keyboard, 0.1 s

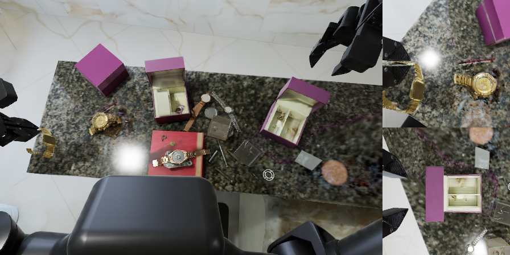R 336 554 333, 0 100 -1, -89 0 46, 49. L -443 643 187, 16 97 17, 50 7 -86, 7. Camera 761, -1 96 29, 100 1 0

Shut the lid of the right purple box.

L> x7
